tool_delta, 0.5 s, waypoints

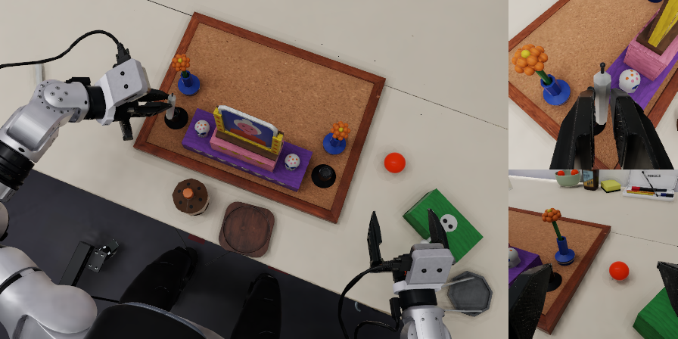R 224 700 85, -4 21 98, 100 1 4, 81. L -146 716 277, 76 60 25, 30 1 -95, 11. Camera 849, 0 97 22, 100 0 0

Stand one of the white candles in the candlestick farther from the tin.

R500500500500500500501 L496487507500501501496
